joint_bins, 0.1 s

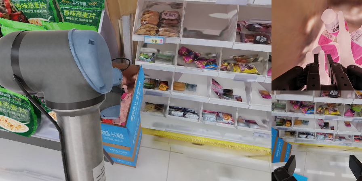R joints -71 -53 -111 -78 82 15, 369 -332 576, 49 2 -87, 2 -100 -1, 88. L joints -85 -130 -124 -1 103 -15, 555 254 39, 25 24 -94, 38 -92 -13, 16. Camera 69 3 900, 52 12 -84, 13 -99 -6

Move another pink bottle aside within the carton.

128 128 128 128 128 128 255 128 127 128 129 128 128 45
